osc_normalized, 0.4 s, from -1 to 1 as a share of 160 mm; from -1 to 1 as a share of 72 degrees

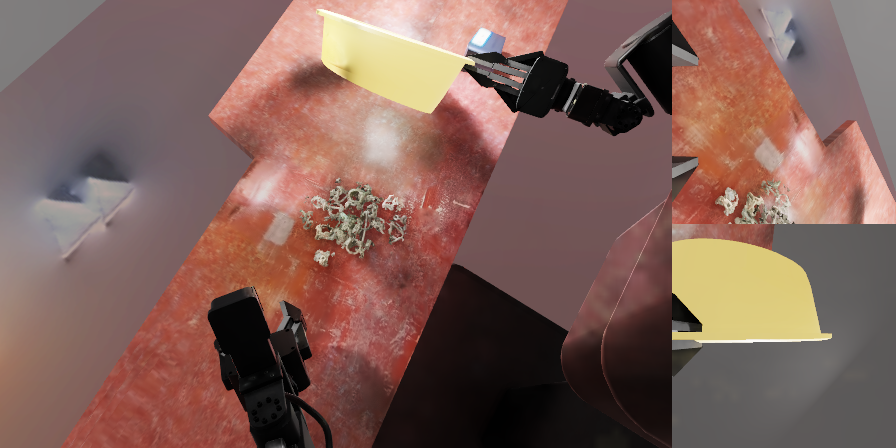R 258 -305 149, 99 17 0, 13 -72 69, 6. L 304 176 101, 58 -40 -71, -56 -83 0, 67. Camera 161 208 711, 21 -31 -93, -83 -56 0

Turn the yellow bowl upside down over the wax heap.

[0.001, -0.001, -0.002, 0.548, 0.093, -0.001, 1.00, 0.000, 0.000, 0.000, 0.000, 0.000, 0.000, -0.27]
